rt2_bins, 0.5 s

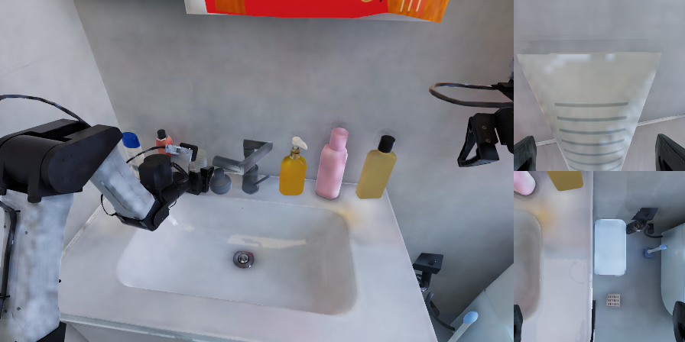R 278 -360 307, 44 -1 -90, -2 -100 0, 98. L 516 198 68, 95 -25 -20, -26 -97 0, 76. Camera -79 -21 554, 77 7 -63, 8 -100 0

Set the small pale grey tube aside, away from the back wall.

0 128 128 128 128 128 128 0 137 126 126 128 128 128 60
